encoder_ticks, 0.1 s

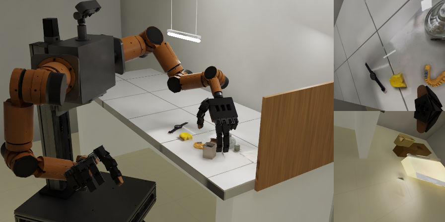R joints 85 -99 55 69 -104 -126 -44, 335 -547 119, 77 0 -64, 1 100 0, 150, tips -94 -46 167, -184 -207 115, -160 -231 111, -37 -90 42, -19 -109 35. L joints -128 -86 -103 70 -39 -69 -133, 534 136 89, -47 28 -84, 83 -20 -53, 150, tips -95 47 166, -181 206 116, -157 228 110, -37 91 42, -18 109 35. Camera 949 -1612 854, -33 88 -34, 94 35 0
3017,924,2678,2836,864,616,1548,150,-94,-46,167,-184,-207,115,-160,-231,111,-37,-90,42,-19,-109,35,594,1073,876,2846,1605,1261,532,150,-95,47,166,-181,206,116,-157,228,110,-37,91,42,-18,109,35

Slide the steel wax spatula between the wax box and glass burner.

3017,924,2678,2836,864,616,1548,150,-94,-46,167,-184,-207,116,-160,-230,112,-38,-91,42,-19,-109,34,609,1057,894,2932,1627,1227,473,150,-95,48,166,-181,206,117,-158,228,109,-37,91,43,-18,109,35
